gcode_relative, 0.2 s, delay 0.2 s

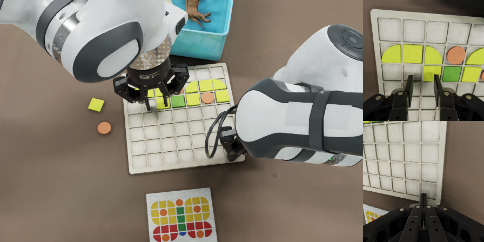R 367 -67 18, -7 36 -93, 20 -91 -37, 0. L 463 84 25, -2 -7 -100, 26 -96 7, 31. Camera -2 1 860, 46 3 -89, 7 -100 0

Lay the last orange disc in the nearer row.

T2 G91 G1 X-10.3 Y19.7 Z-0.6 A3.9 B-0.1 C15.6 S53.9
